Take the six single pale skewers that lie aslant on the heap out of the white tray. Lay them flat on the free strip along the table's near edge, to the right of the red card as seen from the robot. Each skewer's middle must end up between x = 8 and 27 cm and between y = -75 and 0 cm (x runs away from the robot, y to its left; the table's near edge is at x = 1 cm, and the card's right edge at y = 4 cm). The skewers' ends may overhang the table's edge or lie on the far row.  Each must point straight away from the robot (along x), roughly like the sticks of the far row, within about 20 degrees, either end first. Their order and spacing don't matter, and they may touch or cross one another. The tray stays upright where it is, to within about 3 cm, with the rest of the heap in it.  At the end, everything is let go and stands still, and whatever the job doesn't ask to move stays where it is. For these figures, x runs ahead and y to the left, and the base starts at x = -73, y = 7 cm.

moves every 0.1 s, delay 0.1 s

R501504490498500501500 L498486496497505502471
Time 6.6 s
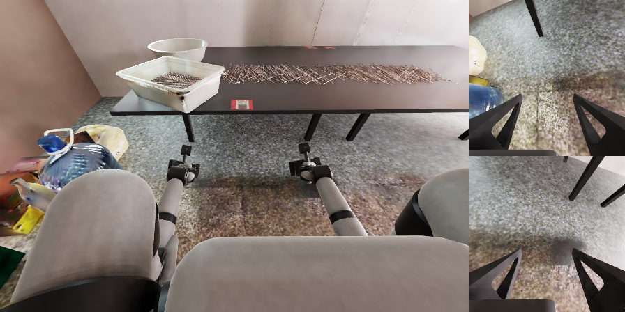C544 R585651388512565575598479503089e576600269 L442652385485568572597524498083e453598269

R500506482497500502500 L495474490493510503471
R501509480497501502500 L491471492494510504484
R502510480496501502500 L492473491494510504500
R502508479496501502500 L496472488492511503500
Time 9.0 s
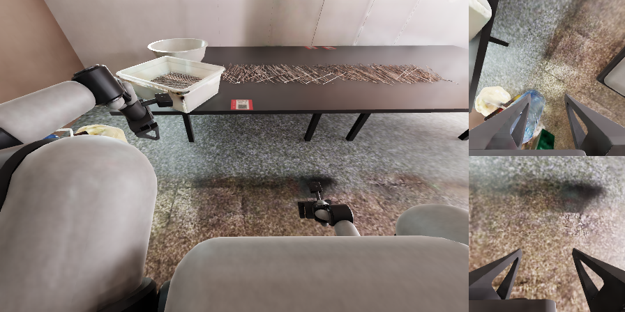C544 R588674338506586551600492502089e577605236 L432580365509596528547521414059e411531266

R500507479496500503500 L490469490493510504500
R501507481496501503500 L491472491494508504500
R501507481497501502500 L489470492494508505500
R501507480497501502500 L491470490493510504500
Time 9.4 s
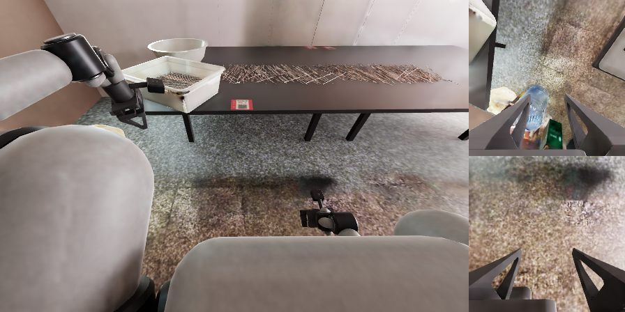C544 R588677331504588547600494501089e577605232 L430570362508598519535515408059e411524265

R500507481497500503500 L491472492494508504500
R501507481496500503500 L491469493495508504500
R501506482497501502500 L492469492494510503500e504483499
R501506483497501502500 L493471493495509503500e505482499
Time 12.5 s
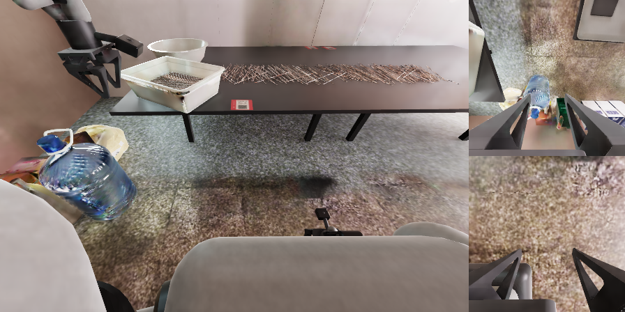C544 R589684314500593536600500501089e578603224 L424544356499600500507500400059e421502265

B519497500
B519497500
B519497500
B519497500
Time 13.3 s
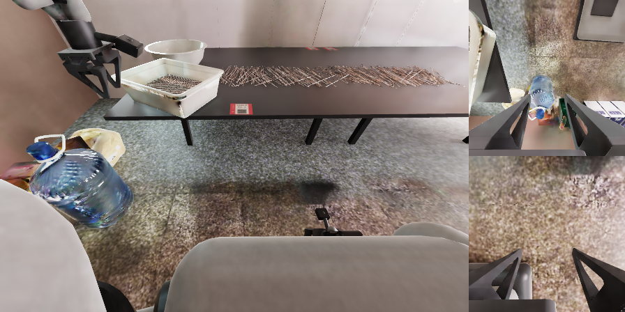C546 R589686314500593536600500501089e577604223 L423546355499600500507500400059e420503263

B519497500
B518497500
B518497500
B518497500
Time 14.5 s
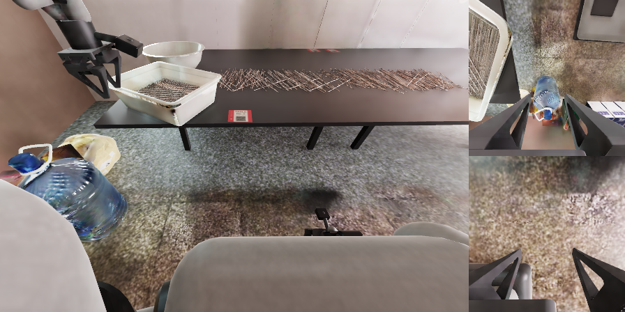C545 R591686312500593537600500501089e579605221 L425546354499600500507500400059e422504262

B519498500
B519497500
B519497500
B519497500
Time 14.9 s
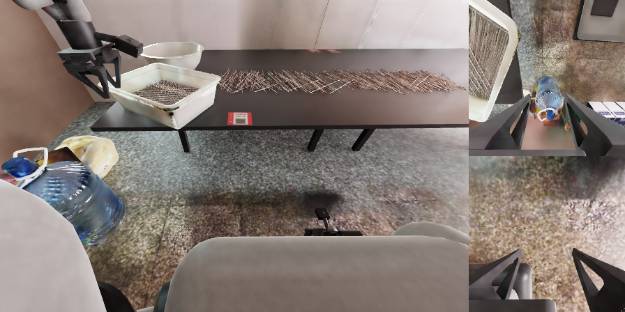C546 R584689314500593536600500501089e573607223 L418549354499600500507500400059e416506263

B519497500
B519497500
B519497500
B518497500
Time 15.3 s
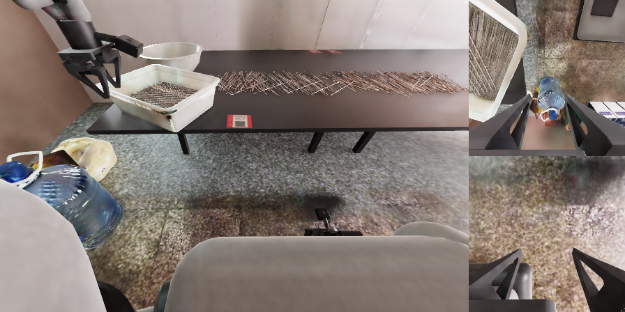C546 R589688312500593536600500501089e578607221 L423548353499600500507500400059e421506261

B518497500
B518497500
B519497500
B519497500
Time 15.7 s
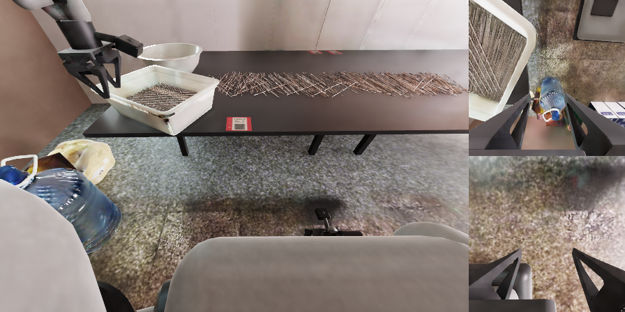C546 R588687314500593536600500501089e577606223 L422547355499600500507500400059e420505263

B519497500
B519497500
B519497500
B519497500
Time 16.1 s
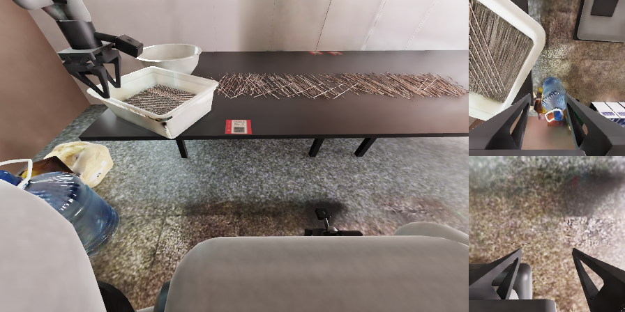C547 R592691313500593537600500501089e580609222 L426550355499600500507500400059e423508263

B519497500
B519497500
B519497500
B519497500
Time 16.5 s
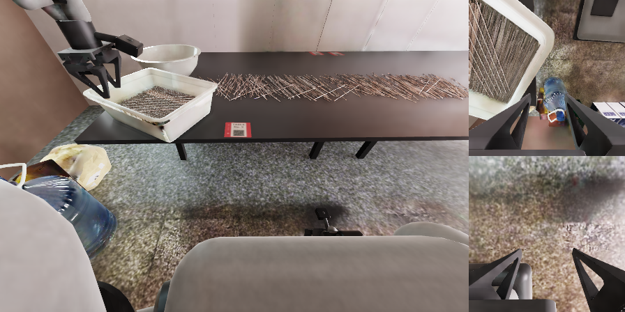C546 R583688316500593537600500501089e572607225 L418548357499600500507500400059e415506265

B519497500
B519497500
B519497500
B518497500
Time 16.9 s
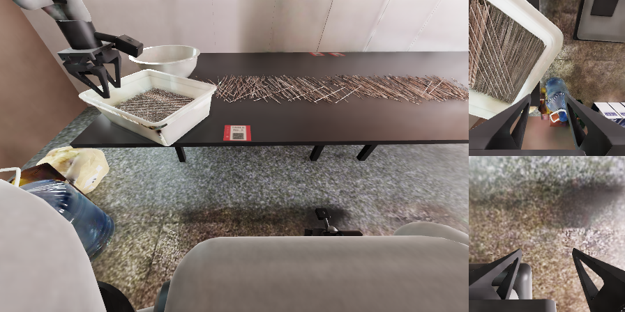C546 R586686314500593537600500501089e574605224 L420546356499600500507500400059e417504265

B518497500
B518497500
B519497500
B519497500
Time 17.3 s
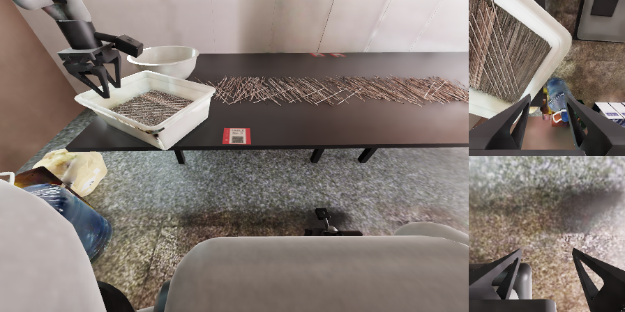C546 R585688310500593536600500501089e574607219 L419548350499600500507500400059e417506259

B519497500
B519497500
B519497500
B519497500
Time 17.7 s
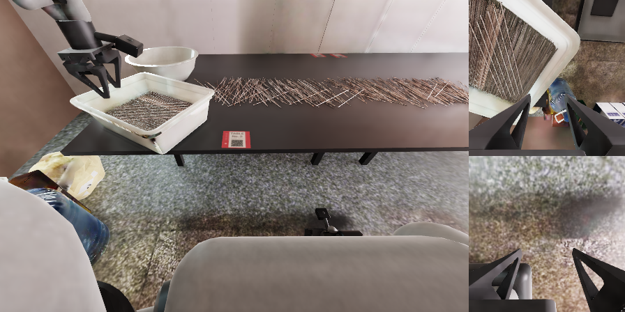C546 R592689318499593536600500503089e582607227 L425548356499600500509500400059e424506264

B519497500
B519497500
B519498500
B519498500
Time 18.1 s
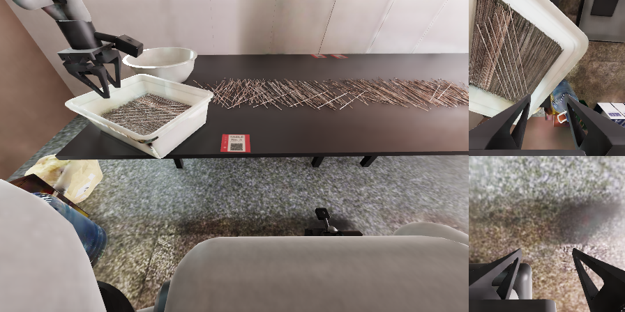C545 R590687312500593537600500501089e578606221 L424547353499600500507500400059e421505262

B519497500
B519497500
B518497500
B518497500
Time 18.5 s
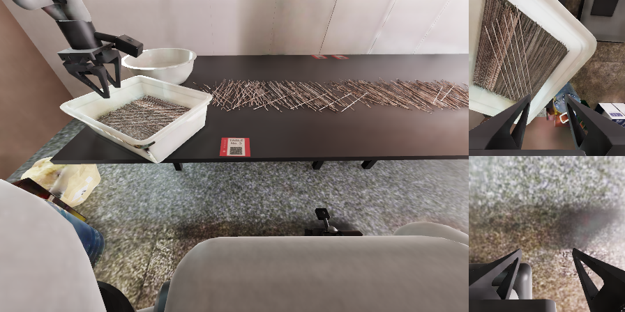C545 R591688318500593537600500500089e579606227 L426547361499600500506500400059e423505269

B518497500
B519497500
B519497500
B519497500
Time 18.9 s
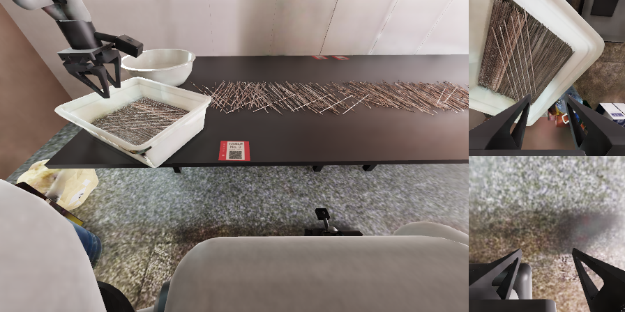C545 R586684317500593537600500501089e575603227 L421544359499600500507500400059e418502268

B519497500
B519497500
B519497500
B519497500
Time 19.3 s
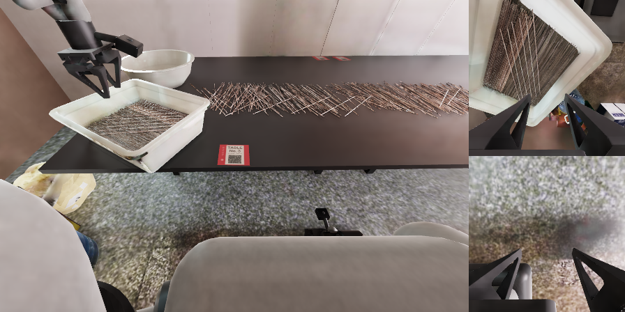C546 R588689311500593537600500500089e575607221 L422548354499600500506500400059e419506263

B519497500
B519497500
B519497500
B519497500
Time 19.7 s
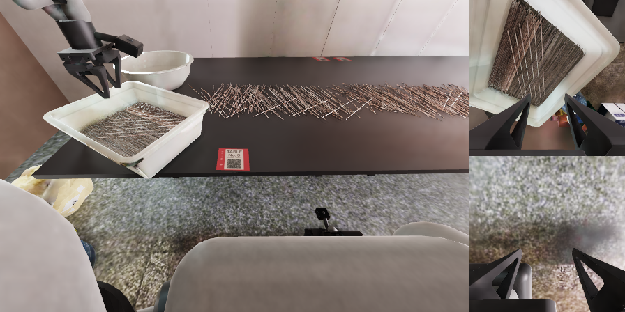C545 R592686317500593536600500501089e581604226 L426545357499600500507500400059e424503266

B519497500
B519497500
B518497500
B518497500
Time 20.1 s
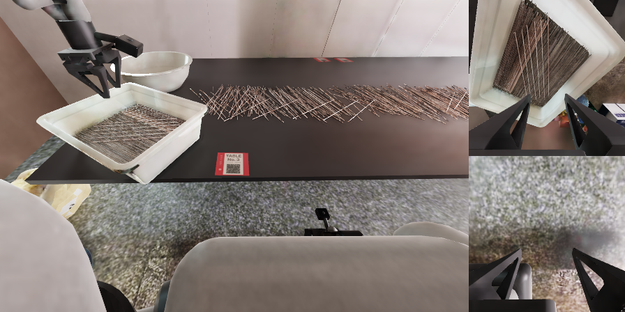C546 R587688315500593536600500501089e576607224 L421548356499600500507500400059e419506264

B518497500
B519497500
B519497500
B519497500
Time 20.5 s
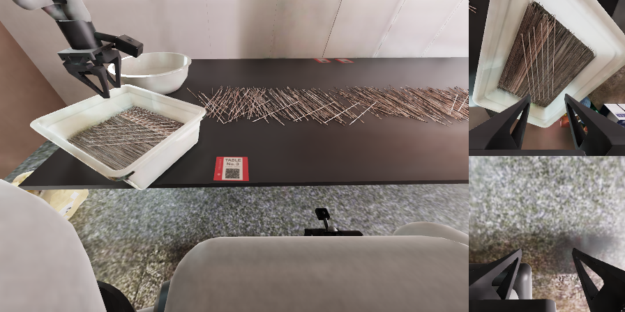C546 R585685309500593537600500500089e573603218 L420544352499600500506500400059e416502261

B519497500
B519497500
B519497500
B519497500
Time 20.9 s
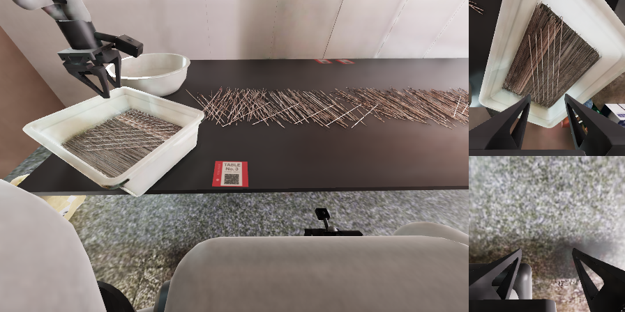C546 R588687314500593537600500501089e576606223 L422547356499600500507500400059e419505264

B519497500
B514498500
B509499500
hold
